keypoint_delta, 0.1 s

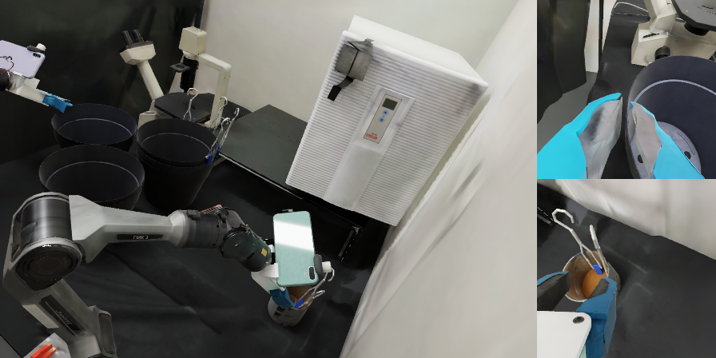R 235 634 524, 66 71 25, 11 23 -97, 41. L -457 600 1031, 44 49 76, 90 -18 -40, 2. Camera 775, 16 55 82, 96 -28 0

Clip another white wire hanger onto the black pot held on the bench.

R515496498507495498504497489 L501503499496503500504501497
